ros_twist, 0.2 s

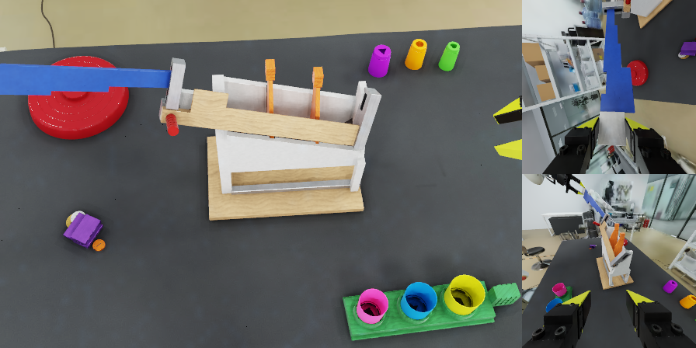R 595 -274 226, 19 77 -61, 97 -24 0, 46. L 589 419 389, 87 9 -47, -48 26 -84, 36. Camera 182 68 842, 52 -3 -85, -7 -100 0

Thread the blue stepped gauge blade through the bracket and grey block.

right_twist: {linear: {x: 0.000, y: 0.000, z: 0.000}, angular: {x: 0.00, y: 0.00, z: 0.00}}
right_gripper: {position: 0.046}
left_twist: {linear: {x: 0.061, y: 0.028, z: -0.024}, angular: {x: -0.14, y: 0.06, z: -0.19}}
left_gripper: {position: 0.023}
